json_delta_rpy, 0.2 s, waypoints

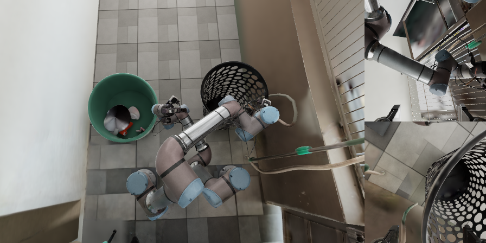R -332 396 599, -21 13 -97, -84 -53 11, 87. L -396 -27 597, 29 55 78, -18 83 -52, 79. Camera -41 -32 1731, -25 1 -97, 4 100 0

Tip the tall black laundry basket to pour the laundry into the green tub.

{"right": {"position": {"x": 7.6, "y": -2.9, "z": 31.9}, "rotation": {"roll": 0.5, "pitch": 0.2, "yaw": -0.1}, "grip": 1.00}, "left": {"grip": 1.00}}
